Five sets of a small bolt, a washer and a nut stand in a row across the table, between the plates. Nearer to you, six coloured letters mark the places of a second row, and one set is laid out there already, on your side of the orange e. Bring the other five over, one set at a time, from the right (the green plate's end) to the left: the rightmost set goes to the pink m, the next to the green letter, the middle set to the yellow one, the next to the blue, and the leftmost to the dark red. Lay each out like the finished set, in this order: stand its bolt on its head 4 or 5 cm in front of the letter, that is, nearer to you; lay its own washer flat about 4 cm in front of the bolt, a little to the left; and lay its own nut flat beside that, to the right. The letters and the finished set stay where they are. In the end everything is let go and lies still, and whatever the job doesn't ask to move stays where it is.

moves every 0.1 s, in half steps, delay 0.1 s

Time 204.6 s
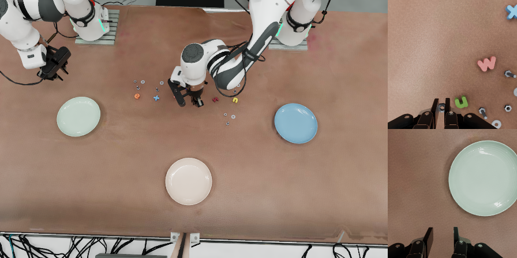C572 R365717380500600500450500413032e365587480 L503743362501600499458501591013e590615414

L419514533
L409518537
L421520527
L417522532
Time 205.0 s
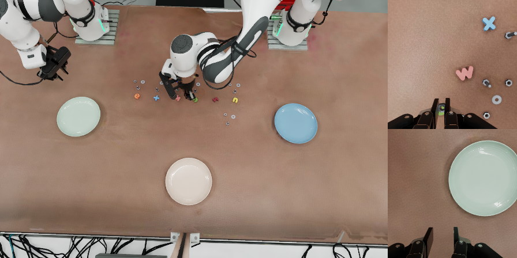C572 R365717380500600500450500413032e365587480 L493742370501600499458501591013e586617417

L413522533
L405522539
L420522529
L417522532
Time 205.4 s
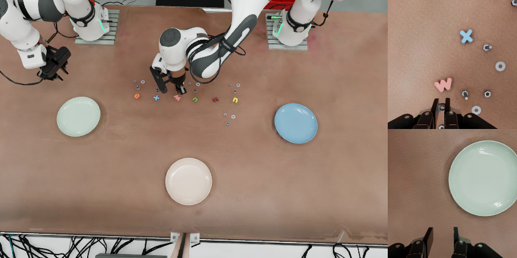C572 R365717380500600500450500413032e365587480 L484742377501600500458501591013e581620418

L414522532
L406520537
L421522527
L417524532
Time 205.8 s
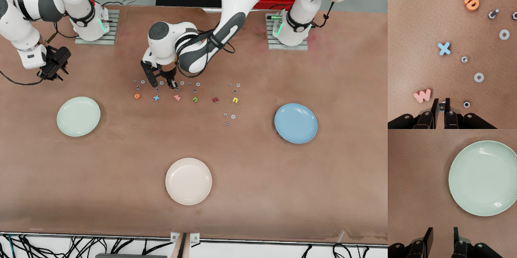C572 R365717380500600500450500413032e365587480 L474742384501600500458500591013e576625420

L414526532
L406524537
L421524527
L421536527
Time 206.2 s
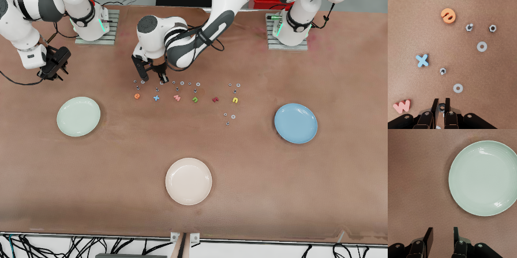C572 R365717380500600500450500413032e365587480 L465742391501600501458500591013e570630423

L428546523
L437548514
L452558504
L464562494
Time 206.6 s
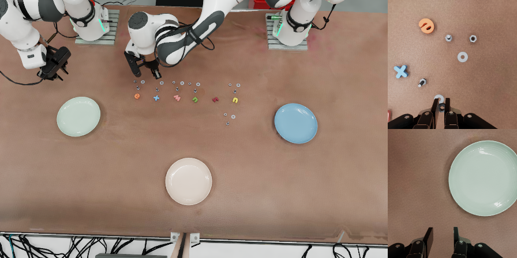C572 R365717380500600500450500413032e365587480 L458744395500600502458499591013e566636425

L476558488
L481554485
L481548485
L481542485
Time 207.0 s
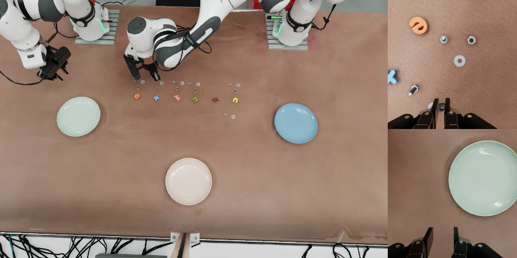C572 R365717380500600500450500413032e365587480 L457750396501600503457498590013e564641425

L480542486493498502490
L480542486493500502490
L477540486493500502490
L477538486494500503490
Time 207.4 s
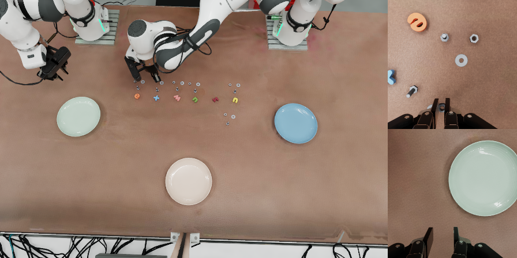C572 R365717380500600500450500413032e365587480 L457753396502600503457498590013e563642424

L476536485494500503490
L478534485494500503490
L478532485493500504490
L478530485492500503490
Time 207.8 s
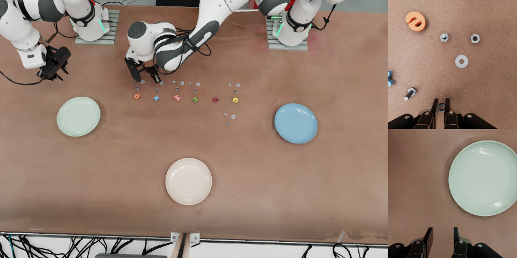C572 R365717380500600500450500413032e365587480 L457754396502600504457498590013e563643424

L478528485492500503490
L480528486493500502490
L480526486493500502490
L480524489494500503490
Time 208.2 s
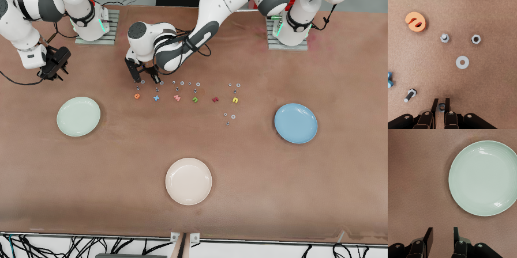C572 R365717380500600500450500413032e365587480 L457755395502600502457499590013e562645425

L483518492
L489508495
L497502494
hold
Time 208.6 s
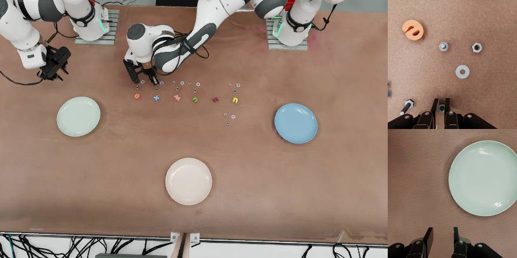C572 R365717380500600500450500413032e365587480 L454757395500600500457500590013e561648425

L504502498
L506502500
L506502500
L504502501
L504500501500500500520
L504498501500500500520
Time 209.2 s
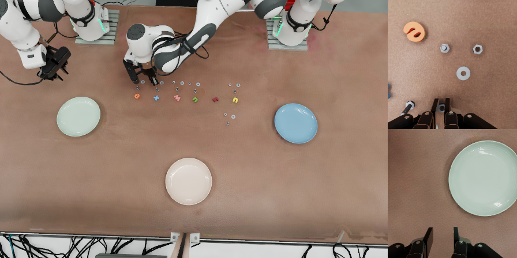C572 R365717380500600500450500413032e365587480 L454757394500600500457500590013e561648425

L504498501500500500520
L504496504501500499510
L503476506
L503458506
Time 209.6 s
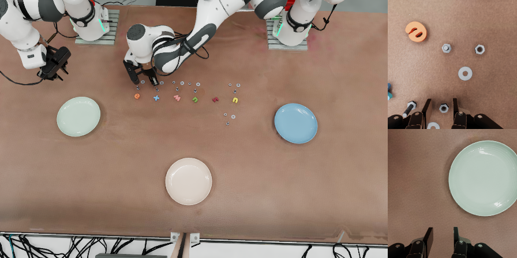C572 R365717380500600500450500413032e365587480 L454757394500600500457500590033e561648425

L511436500
L520416497
L549418483
L577432471
L593450473
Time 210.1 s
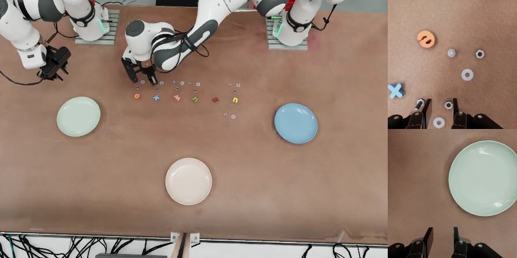C572 R365717380500600500450500413032e365587480 L454751391499600498456501590033e563644425

L603464471506502497500
L603472474506504500500
L604474475504504501500
L583474488504506501500
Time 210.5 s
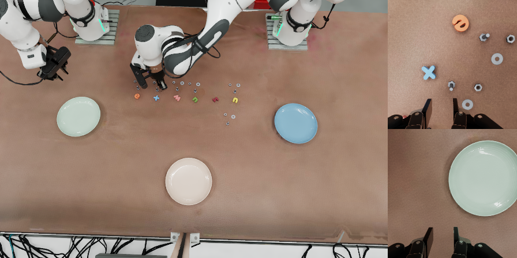C572 R365717380500600500450500413032e365587480 L466749382501600498455502589033e569635421

L583472488504506501500
L585470487504506501500
L592472480506504503500
L576472487506504503500
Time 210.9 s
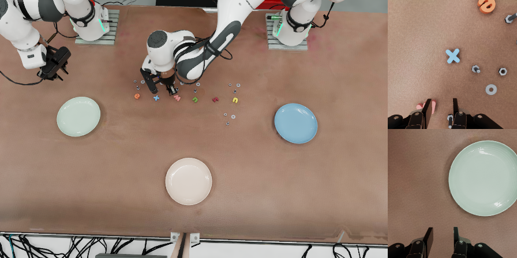C572 R365717380500600500450500413032e365587480 L478749376502600498455503590033e575628418

L582472484506504503500
L583472483506504503500
L590472481506504503500
L573472490506504503500
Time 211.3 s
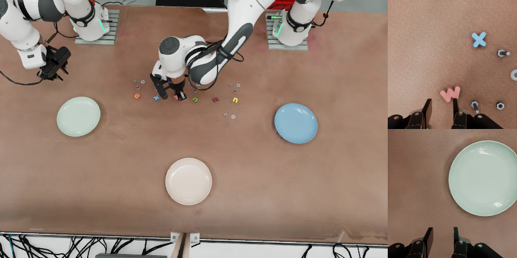C572 R365717380500600500450500413032e365587480 L487749370502600498456503590033e580624416

L578472488506502503500
L580472486506502503500
L587472481504502504500
L572472489504502504500
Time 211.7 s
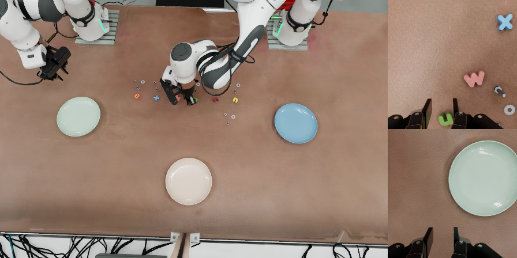C572 R365717380500600500450500413032e365587480 L498749364502600498456503590033e585620414

L576472487504502504500
L579472484504502504500
L587472478504502504500
L573472487504502504500
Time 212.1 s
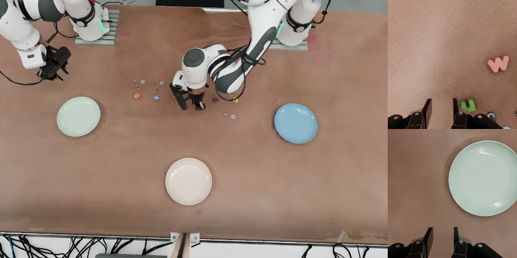C572 R365717380500600500450500413032e365587480 L509749358502600498456503590033e591617412

L576472484504502504500
L579472481504502504500
L586474477504502504500
L572474486504500504500
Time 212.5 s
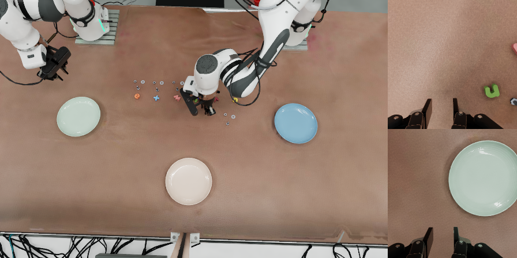C572 R365717380500600500450500413032e365587480 L518748352502600498457503590033e595614411

L573474484504500504500
L576474484504500504500
L579474481504502504500
L569474486504502504500
